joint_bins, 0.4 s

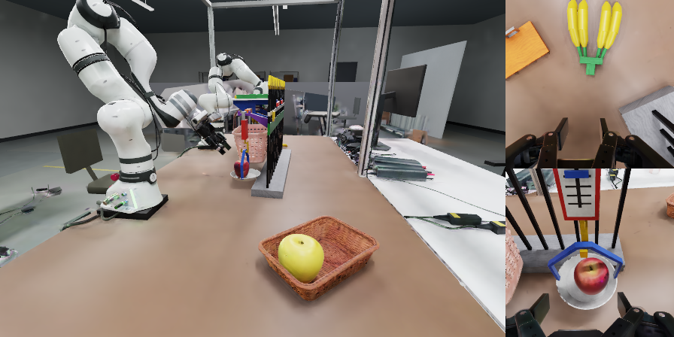R joints 9 -28 56 -167 -58 158 121, 276 -233 173, 71 -4 -70, -5 -100 0, 88. L joints -77 -36 77 -151 44 132 -94, 404 497 155, -3 -8 -100, 87 -49 1, 46. Camera 556 -1301 454, -14 94 -32, 99 14 0

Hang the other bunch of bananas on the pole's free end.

128 128 128 128 128 128 128 255 94 148 168 130 132 152 132 132
